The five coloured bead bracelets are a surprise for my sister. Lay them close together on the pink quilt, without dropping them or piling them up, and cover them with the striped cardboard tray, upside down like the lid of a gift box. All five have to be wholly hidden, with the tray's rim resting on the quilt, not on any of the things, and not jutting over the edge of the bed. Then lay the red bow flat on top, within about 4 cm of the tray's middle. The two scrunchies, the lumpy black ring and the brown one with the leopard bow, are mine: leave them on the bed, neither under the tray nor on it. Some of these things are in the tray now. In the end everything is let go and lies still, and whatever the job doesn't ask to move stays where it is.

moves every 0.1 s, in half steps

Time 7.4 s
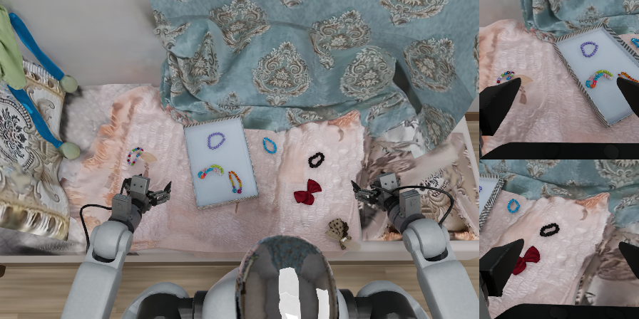C566 R593792371477559577595497530099e633748223 L432796368524559577596495474098e398752223

R475512504498500499500 L486516515496502502500
R450524507494500498500 L474530531492504504500
R414536511491496498494e531506566 L453550550486506505493e430454583
R396540515490496497494e534512588 L443566562482508507493e418434606
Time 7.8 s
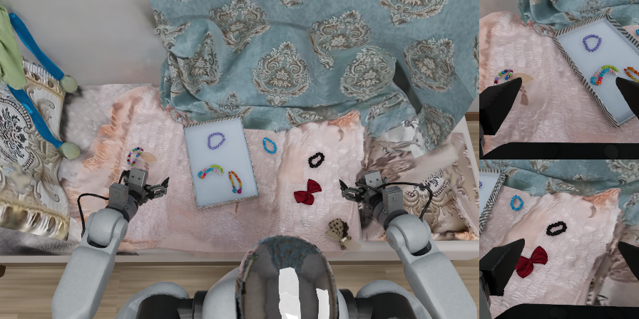C566 R583798373479563575596497529096e635751232 L428803375527565572595495469095e390748234

R384550511488494496492 L424574571482508511490
R378552513487494498495 L427578570480508510494
R375552517488496499493e509530632 L422576574480506510492e479490612
R381554516488496496495 L422574574480506510494e496508609
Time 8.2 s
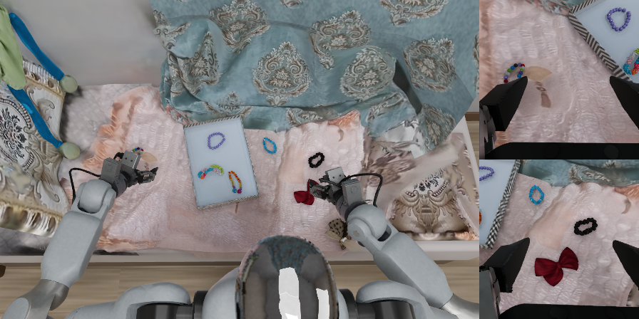C566 R563807376480569570595497531089e637758252 L418816388527574561593496463087e382743255

R379556512486494495493 L419572574482506511491
R378554516488494496495e459538632 L424572575481506508494
R382554517488496496493 L429570572482506507492
R384556515486496495495 L427566568482504507494
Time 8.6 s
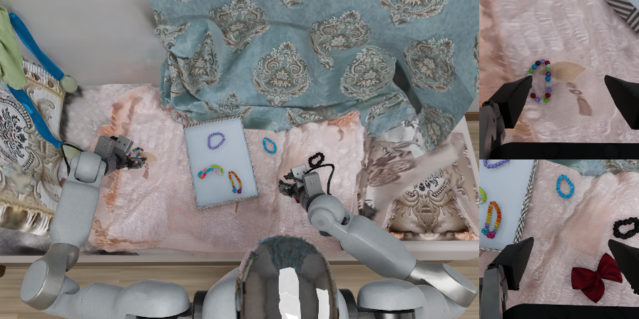C566 R536819380481576562594497533080e625768279 L403833404526584547589497455077e387750279

R381556516485496496493e419536604 L442552551485502506494
R387554521488498496495 L454536538491500506500e522492571
R388556519489498494494 L471518518e507488538
R388560513486498495500e400520577 L486508505
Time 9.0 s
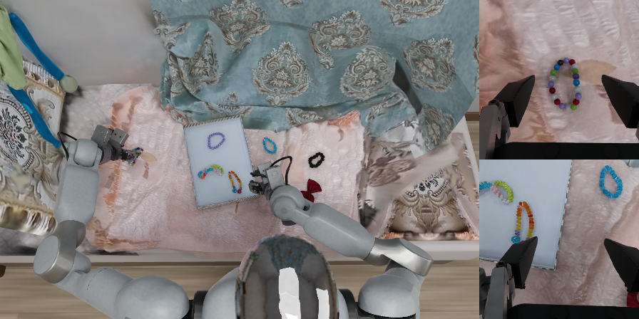C566 R512830383482582554594498535072e606775296 L396839411524588542589497455073e392750292

R398554516488498493494e406506575 L496502499
R407548520489498494495
R426540515491498496495
R443534510492500497500
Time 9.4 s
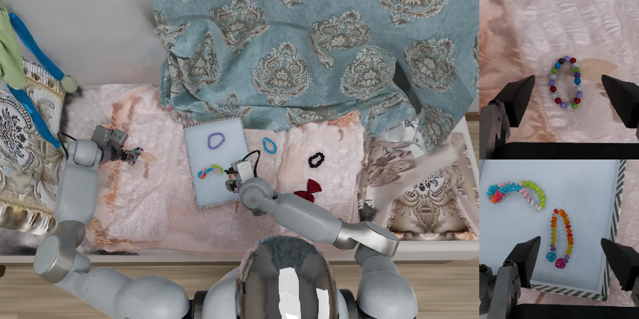C566 R495838386483586548593498536067e590777307 L396839410524588541589497455073e392750292

R471522506e476486532
R492508501e499484524
R508502506
R504502501
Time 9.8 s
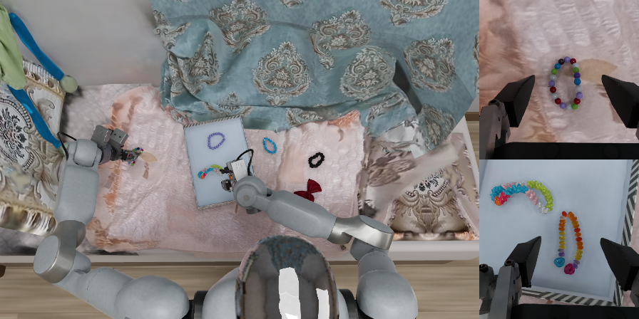C566 R491840386484587547593498536066e586775311 L396839411524588542589497455073e392750292

hold
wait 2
R502522501 L499518502500494500500
R502540504 L498536503498490499500
R503552502e504484521 L501550498498490499500
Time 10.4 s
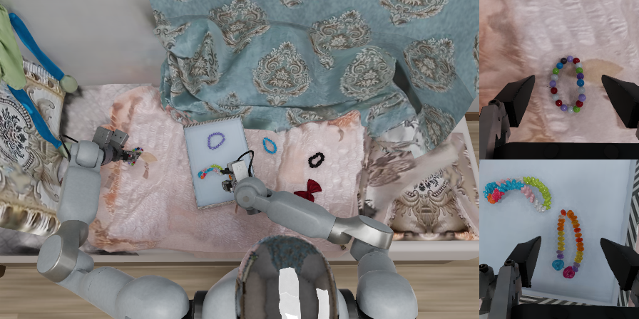C566 R491845387484587547593498536066e587775311 L396843411522588543591497459073e393752293

R503552500e504480528 L497550500498490499500
R508544503 L498542499
R506540502 L498536499
R502528501501500498477e499484522 L497530498500500500479
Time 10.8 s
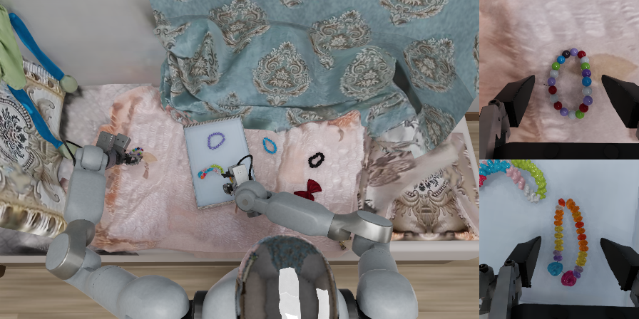C566 R492853387484587547594498535062e587772314 L395851411522588543592496462070e396755295

R498522496501500498477e500480527 L500528497500500500479
R500514497500498497460 L501516498500500500460
R502514491498498499460 L501508498499500502460
R502512487497498498464 L501504498499500502460
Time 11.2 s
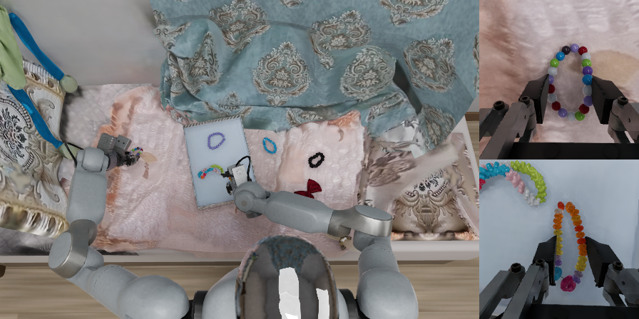C566 R491854389484586549594497535032e587770317 L395853412522587543592496462041e397756295

R501510488496498499469 L501504498500500500460
R501512488496498499469 L502504497500500500460
R501512488498500499469 L502504497500500500460
R501488488 L502482497
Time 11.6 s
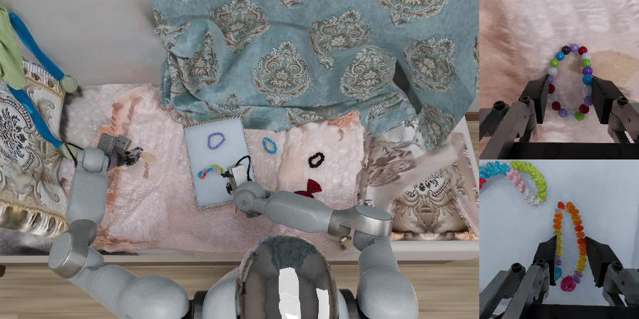C566 R491854388485586548593497535032e587769318 L395853411521588543592496462041e397755295

R501466488 L502460497
R497432498e518472526 L503432502e471466486
R496410505e521460536 L506420505e468460486
R495420506 L506430505
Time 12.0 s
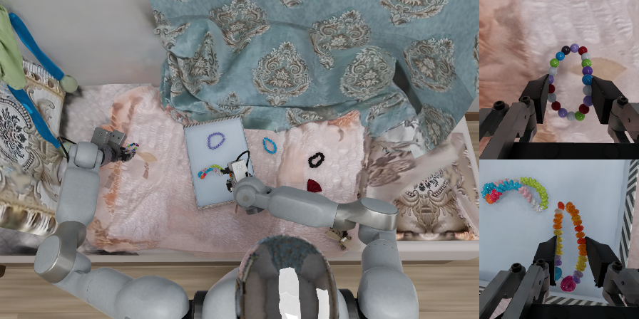C566 R492841387486587547594497535031e590765322 L394840411521588543593496462041e391750292

R494442501 L509446504
R497470498e507480518 L509474502
R498486503e506482515 L505488504
L506498499
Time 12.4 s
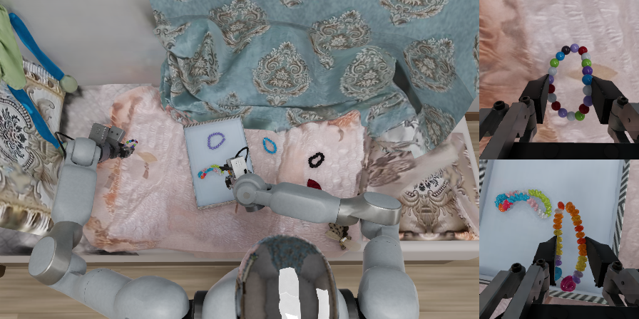C566 R491835387485587548593497536031e591762324 L395835411521587543592497462041e390748291

L506500499
hold
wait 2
R519500482499506502490
R538500463499514502490
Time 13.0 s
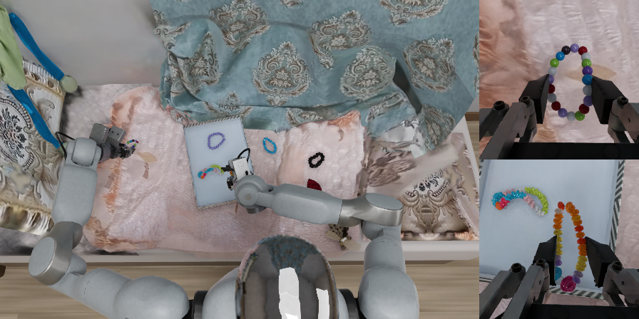C566 R495835385487587548595497532031e593763323 L395835411521587543592496462041e390748291

R559504434498522499490
R568500416499526502490e547518458
R574500405498528503490e553518450
R579500404499530502490 Le494484505
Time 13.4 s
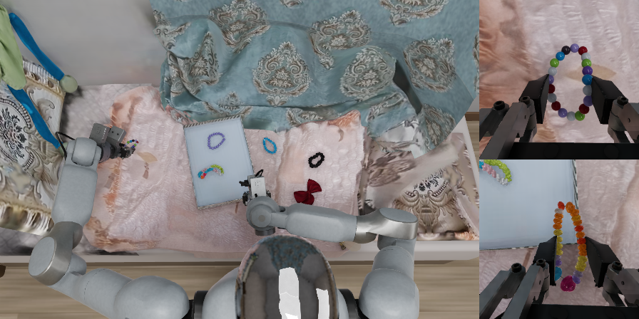C566 R511836370497587550599497511031e603766314 L396835411522587543592496462041e390748291

R575500404499530502490 Le492482507
R576502405499530502490 L494498501
R563526420499524502490 L499498502
R552552431499520502490
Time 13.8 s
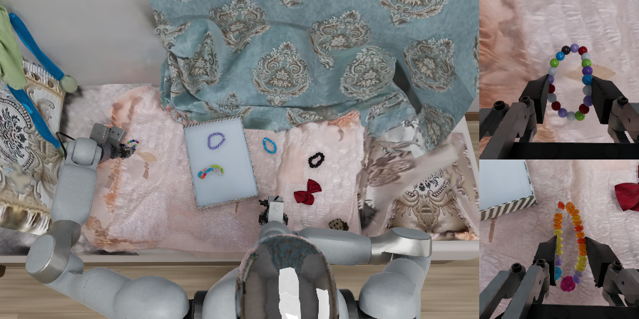C566 R526839353507587550599498490031e611770302 L396835411522588543592496462041e389746291

R530572460497510500490 L524498488500498500490
R510584483 L548498476500496500490
R506566499e490522470 L586500462500496500490e485494464
R502550497e489522472 L605498454500494500490e486494462
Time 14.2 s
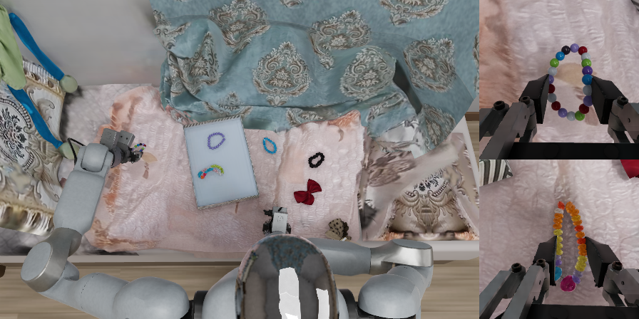C566 R529852350508587549599498488031e612772296 L403835407519587545594497467041e387746286

R498526496500502500514 L619500444500496500490
R500508503501502498514 L628500443498496499490
R497500500500500500511 L626498442498496499490e492486491
L625496443500496500490
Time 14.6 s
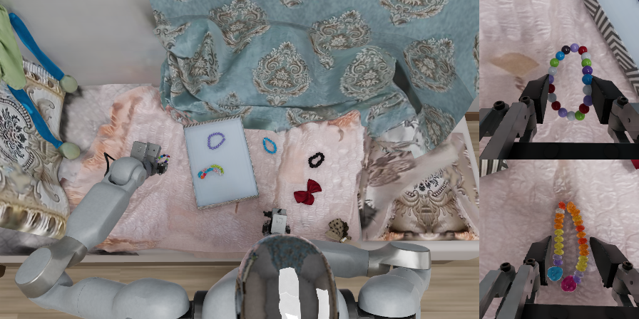C566 R529855350508587549599498487043e611773295 L429835395515588545596497474041e385745282

R497472500 L623496442501494498490
R499446502 L629498441501494498490
R495418526502494501500 L626496445501494498490e519528512
R492406547502488501500e514482518 L626494445500494497490e522528521
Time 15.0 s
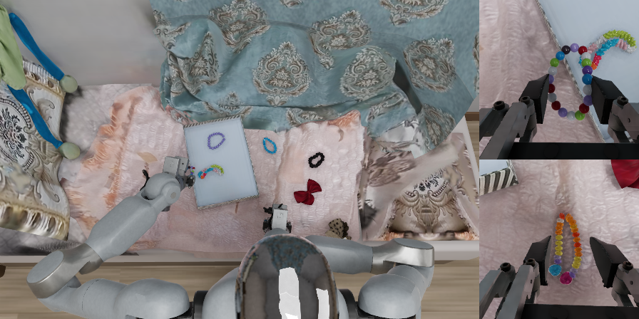C566 R529844352507588548600497491043e613771297 L452836383512588546598497481041e389752281

R492436591503478502509e517474528 L620494447500494500490
R490476617500470503509 L624496445501492498490
R505496634501470498511 L623500439500492497490
R503498637504470498507 L622500441500494497490e552548534
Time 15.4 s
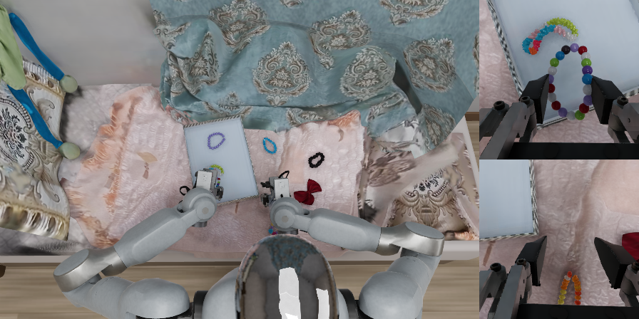C566 R525839374494587548599499514055e615764306 L476835372508588547599498487041e399764285

R503502632502470497509 L619498444500492497490e559544542
R506502632501470498507 L618498446501492498490
R505500634501470498510 L618500443501492498490
R503502632502470497507 L614504441498492499490
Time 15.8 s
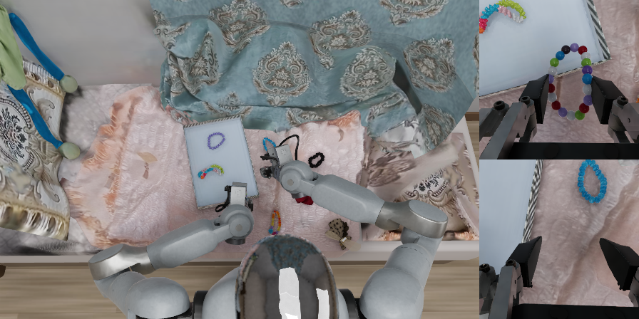C566 R523839400482587546593499538066e614754317 L500834360505588548600497494041e415775291

R501506628502472497508 L597528450498494499490
R506514622500476497506e458438576 L577554460498494499490
R509520594500486497500e459446564 L536580475
R516522572502496494500 L510588490
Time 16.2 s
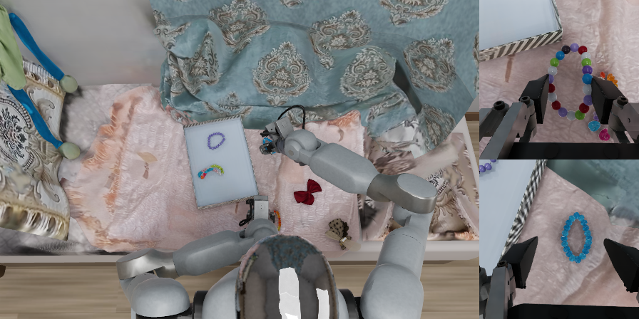C566 R523841422476587543586499551073e607745330 L515845354506588548600495497041e428783290

R507520530 L490574500
R501508508 L494556498
Re499476514 L498528499499500502514e510508487
Re499476514 L497512498499500502514e507508488
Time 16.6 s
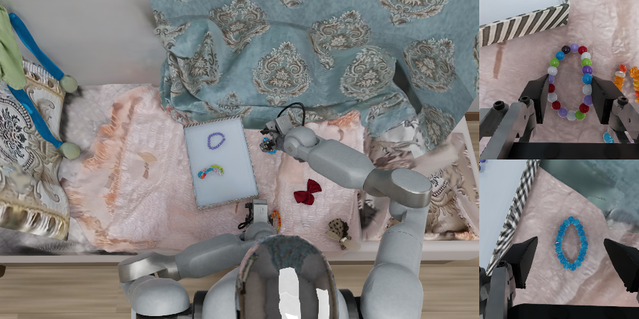C566 R523842424476587543586498551073e604743332 L514854354504588547600497497045e428784288

L500502500500498500512
L500502500500500500505
hold
hold
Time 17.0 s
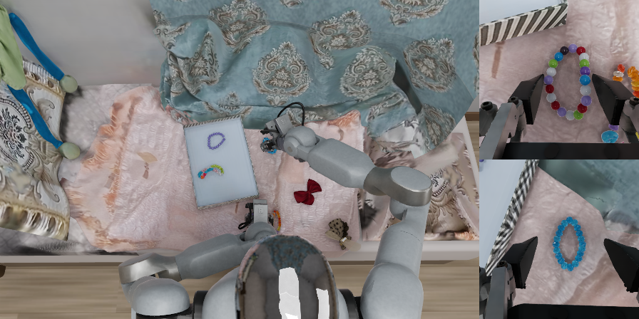C566 R523842424477587543586498551073e604741333 L514854354504588547600496497054e429784287

hold
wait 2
L499472502
L500444500
L489414522504512498500
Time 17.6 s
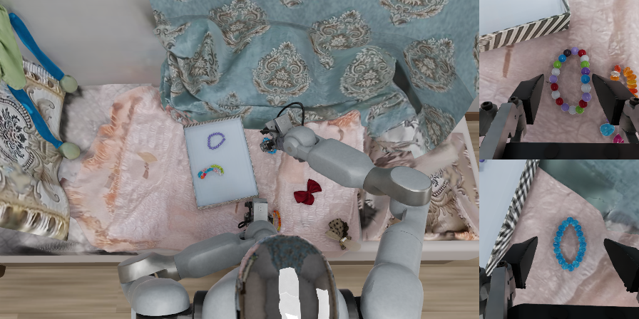C566 R523842424477587543586498552073e604741334 L513848353504589546600497495054e426782288

Re498468516 L471406536502526497500
Re497462520 L446438559503540500505
R506496505 L438472569504550498505
L420496570502550501506e387380541
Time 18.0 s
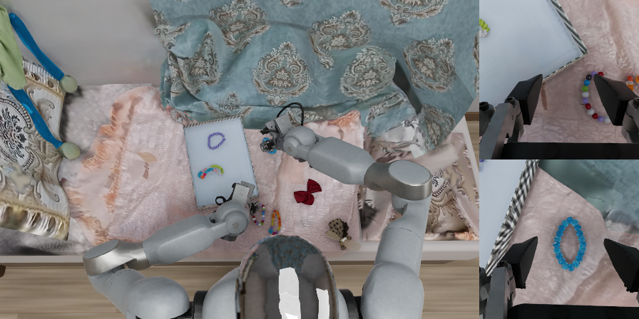C566 R523842424477587543586498551073e604736336 L502838364521588543593495464058e408768294

L420500570502552501500e405374544
Re495474514 L416502572503552502505
Re494468515 L413506570502550504500
L413508570500550503506
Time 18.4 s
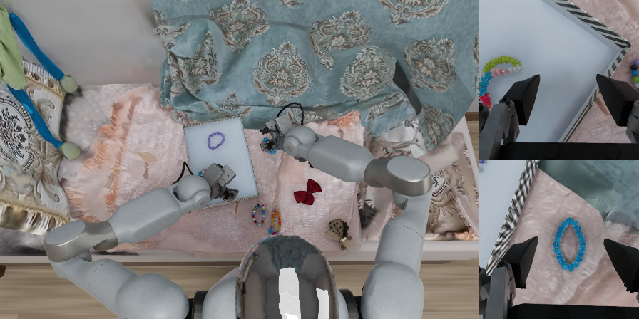C566 R523842424476587543586498551073e603733338 L489839375535588533574496433062e394747300

L412506574500550503500e484414545
L412506574502546504505e497428550
Re494480511 L412506574502544504500
Re493476512 L431506558500534503500
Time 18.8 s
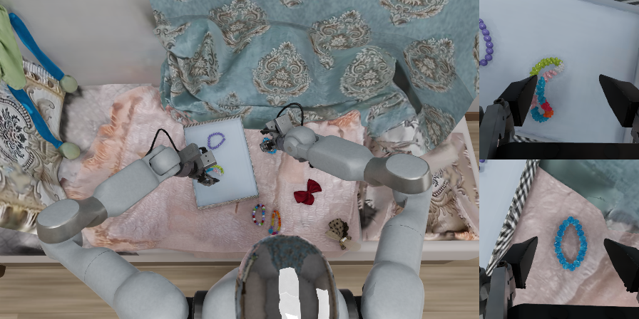C566 R523842424476587543586499551073e603732338 L474840388545587518543496410068e393734309

L446504549500524503500
L472502527502512501500
L488500513
hold
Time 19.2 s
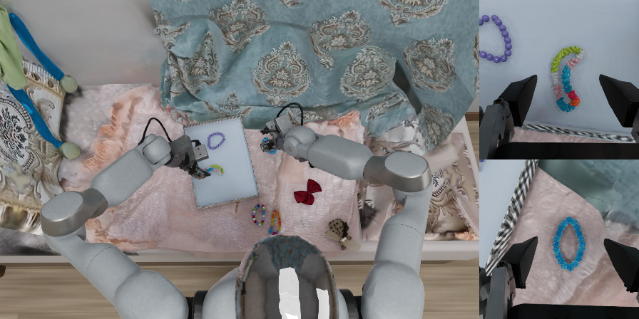C566 R523842424477587543586498551073e602730339 L467840394546588513534497406068e395732313

hold
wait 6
R500518500500498500500 L505518504500502500500
R499536502502496501500 L508536506500504500500
R504548501 L505548504
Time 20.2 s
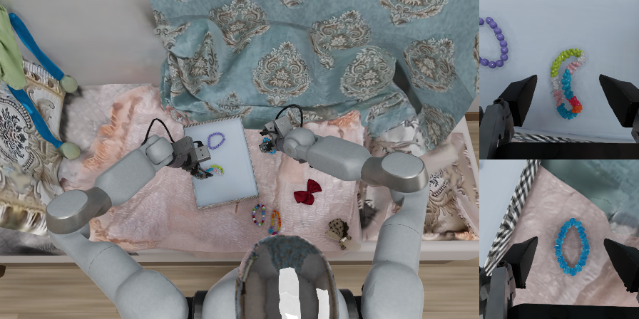C566 R522846424475587543585498553073e600732339 L469844395546588513532497405068e397734314

R508548499 L500550503500502500500
R506540502 L498544503
R504534501 L494538501
R506528499500500497477 L494528501499498502482
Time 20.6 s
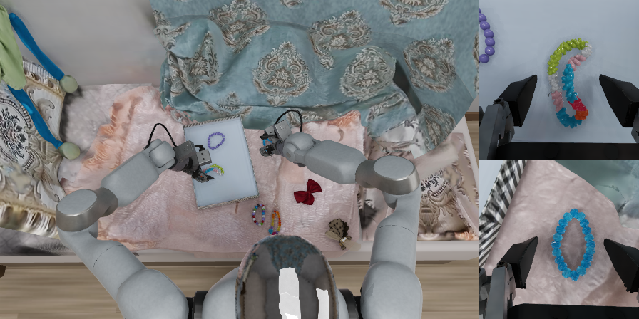C566 R523853424475587543585498553069e597736339 L469852395547588513531497405066e400738316

R506522499500500497477 L497520500499498502482
R503512500500500500460 L499510502500500500460
R507510498498500499460 L500506500500500500460
R511512496500500497460 L502508494497500500460
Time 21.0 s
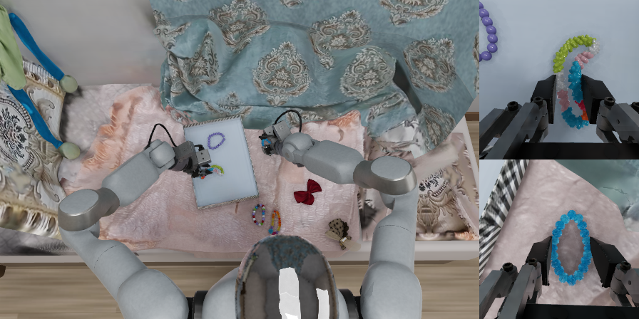C566 R521854425474586544584498554041e596736339 L468853396547587514531498405026e401739316

R514512495500500497460 L502508491497500500473
R512512494500500497460 L502508491497500500475
R510512493497500498460 L502508491497500500476
R510512493 L502508491497500500476
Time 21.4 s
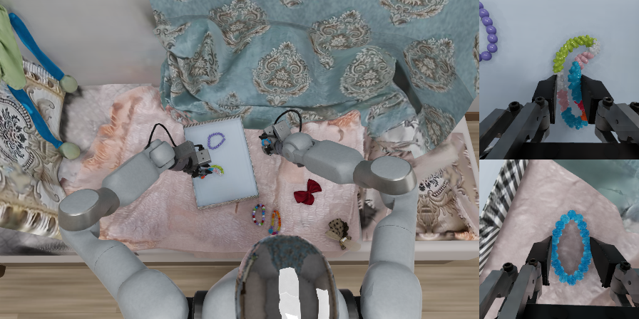C566 R521854425474586544584498554041e597736339 L468853396547587514531498405025e400738316

R513488492 L502484491
R513466492 L502462491
R506432499 L502430501
R498412503 L504410508e473474480
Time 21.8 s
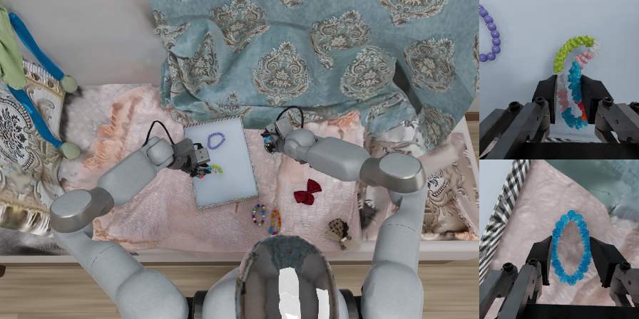C566 R523846424476587542584498553041e600731339 L468845394546588512532496405025e397735315

R496422502 L507420508e477480480
R497442500 L509440504
R501474498e506472505 L507470500
R502490501e501482506 L504484505
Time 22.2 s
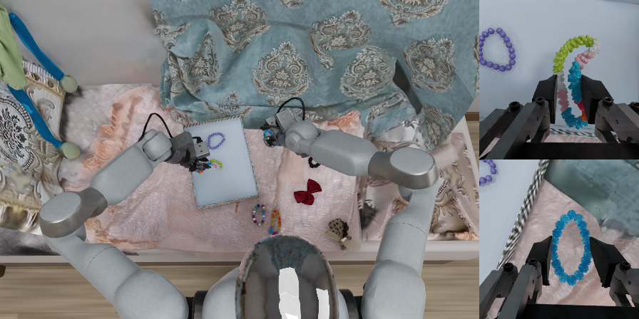C566 R523836425475587543585498553041e604725340 L469835394546588512531497405025e394732312

R506500499 L500494503
L499494504
L499496504
L499496504
L499494504
L499494504
L499496504
L499496504
L499494504
L499496504
L499496504
L499494504
L499494504
L499496504
L499496504
L499494504
L499494504
L499496504
L501496506
L501494506
L499494504
L499496504
L501496506
R499500472500506500490 L510494490500488500490
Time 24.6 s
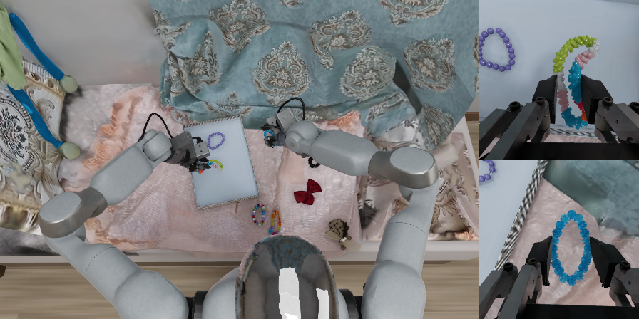C566 R524835424476587543585497552041e605725340 L468835394546588513533497406024e394732311

R496500445500512500490 L519494474500476500490
R484502401499514502490 L537496448501464498490
R479502377500518503490 L546494435501456498490
R477526378498514503490 L554494421500454497490
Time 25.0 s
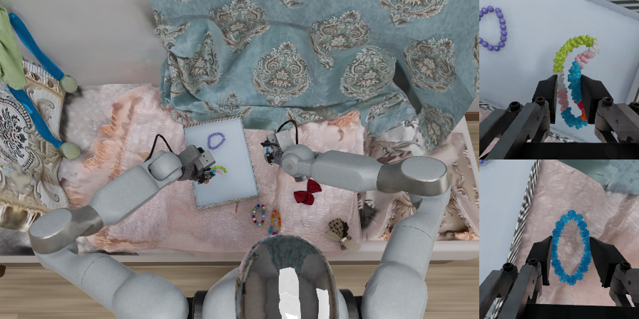C566 R524837406483587547591496541041e611729335 L473836385539588527561498421024e390736302

R477548390498512503490 L558490423502452497490
R488570439499508502490e494562478 L557492420500452497490e500534473
R493588472e482566481 L556490422500452497490e511534488
R500572497 L554490428501452498490
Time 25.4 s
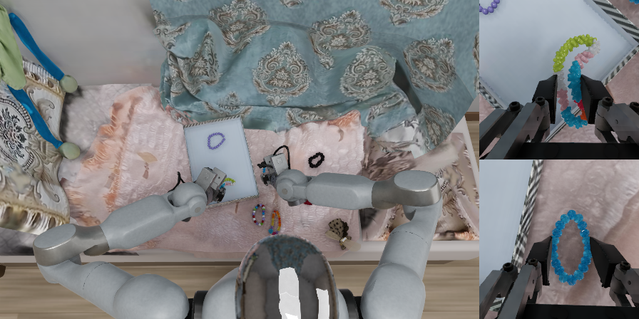C566 R522851395484587547593497537041e610739332 L482835370525588541587498450024e391745296

R500550503 L556494422500452497490
R498524503500500500514 L554494428501450496490
R498512499498500499514 L551496428501450496490
R503512492498500499511 L547518430500452497490e573584500
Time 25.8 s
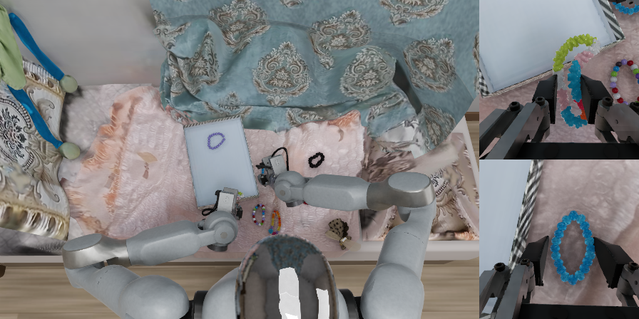C566 R520854396483586548593498537051e608741331 L492835356509587548599498487024e401761295

R509512494 L544540435498454499490e580584493
R509486494 L524570461497474500490
R509462494 L505588486497492500490
R499424514503492502495 L488574503
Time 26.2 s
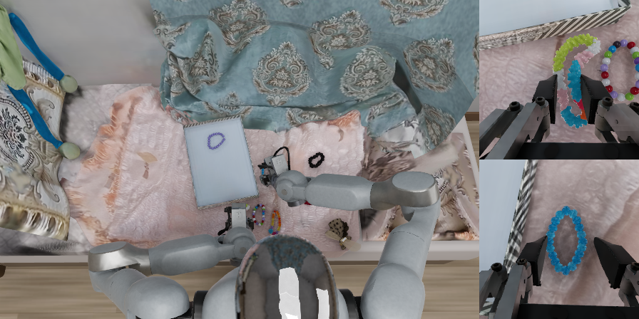C566 R522849395484587547592497538052e610739331 L497848349502588548600497503024e411771293

R490400533505484506495e540462493 L493554502e510516480
R496428565510472510482e537468490 L495526504502500501514e506512482
R494464585515460514485 L494508501502498501514
R509490594516458509476 L498498503500498500512
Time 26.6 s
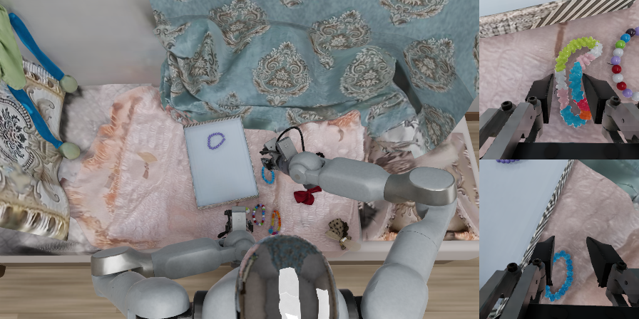C566 R519837405467582547582500557036e616732331 L496854348501588548600497503033e412774290

R517496598516460509483 L498498506
R514498598516460509478 L498470506
R512498594514462508486 L499440504
R512498577511472506484e462516517 L496414535504506498505
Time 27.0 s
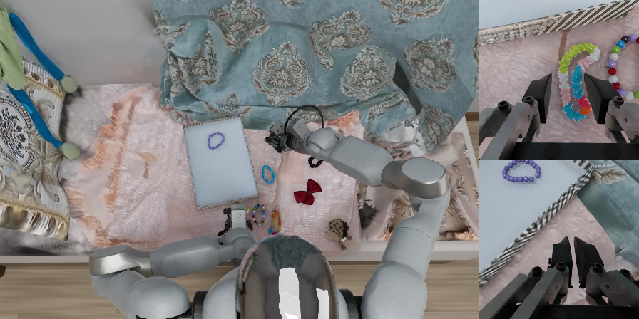C566 R519836424445573541558498582005e611730335 L496847349501588547600498502038e410772292

R514500561509482504491e467520510 L488404559502512497505e474470515
R506500532505492504500 L470438600503518500512e467460520
R502502514 L467478625503524500510
L448500636503522502515
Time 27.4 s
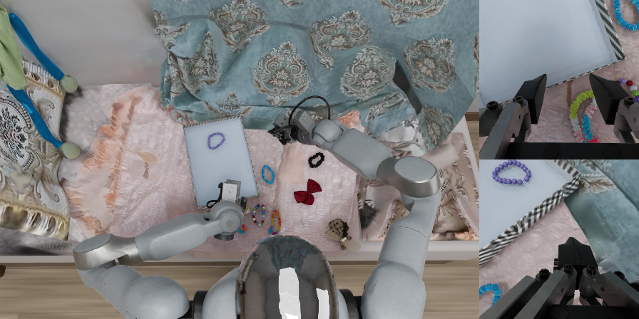C566 R520836430442571540553497585000e607732336 L492837368510588547599496486050e405764297

R493498500 L444502638503520502510
R496498499 L444504635500522503515
R496498499 L443502637500522503510
R496498499 L440502637503520502515e499440562
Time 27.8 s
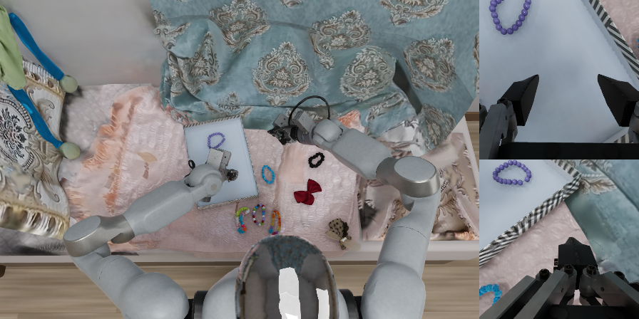C566 R520836430442571540553497585000e607732336 L484838394520587544594495467066e402754306

R496498499 L441506633500520503510e507436568
L439504632502520504514
L443502630502518504510
L450506600499514504510
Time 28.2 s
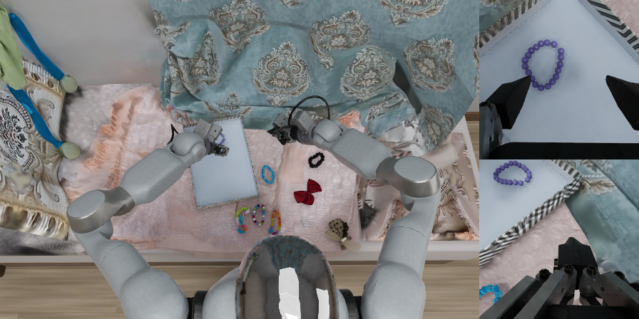C566 R520836430442571540553497585000e607732336 L476839418527587541587496451082e406744318

L456502579500508503506e527458550
L472500544e513468530
L481498518
L498498503
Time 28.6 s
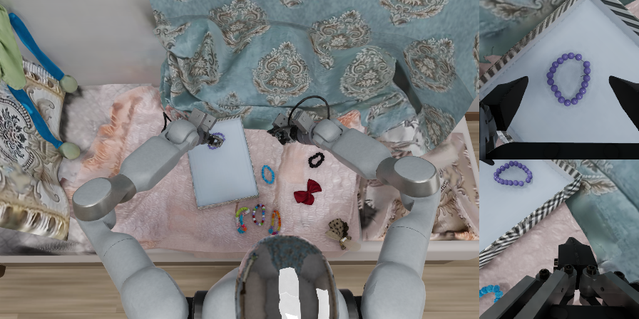C566 R520835430441571540553497585000e607732336 L471839425527588540586497449086e409740324

L500498503
L500496503
L500496503
L502498504
L502498504
L499496504
L498496503
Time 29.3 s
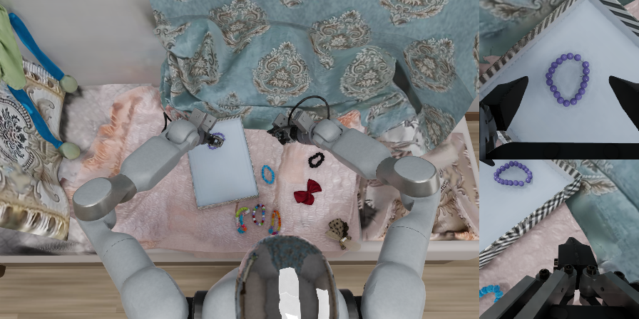C566 R520835430441571540553497585000e607732336 L471839425527588540586497449086e409740324

L498498503
L499498504
L499496504
L498496503
L498498503
L499498504
L499496504
L498496503
L498498503
L499498504
L499496504
L499496504
L499496504
L499496504
L499496504
L501516506500506500500
L504536508500510500500
L498548506500508500500
L494550505
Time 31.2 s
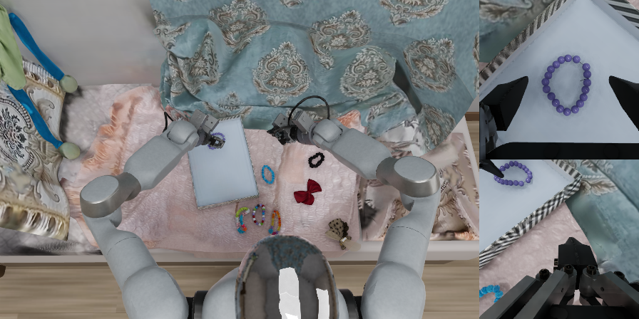C566 R520835430441571540553497585000e607732336 L473846427530587539583497444086e413741326

L492546501e522502514
L496540499e519500514
L493524502500502503482
L495516504499500502482
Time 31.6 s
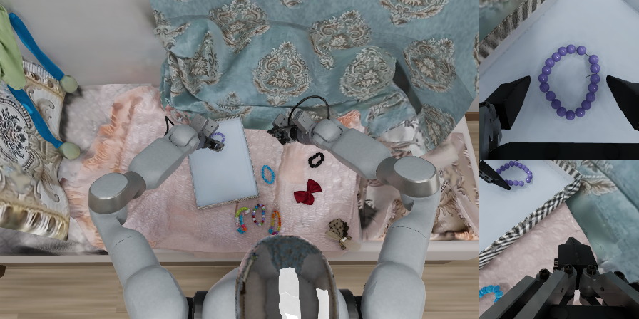C566 R520835430441571540553497585000e607732336 L472852427530587538582497443077e416742328

L496510502499500502460
L498504499500500500460
L500502497500500500460
L501504496500500500460
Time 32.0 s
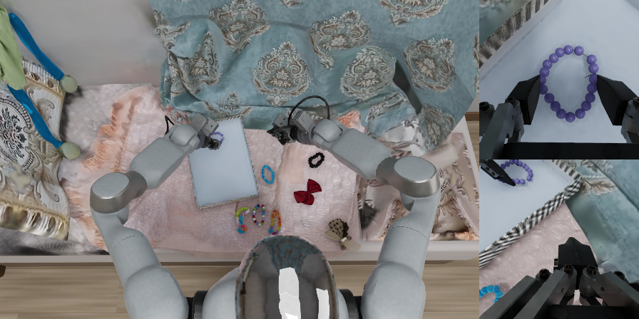C566 R520835430441571540553497585000e607732336 L472853428530587538582497443057e417742329

L501504496500500500460
L501504496500500500460
L501482496
L501460496
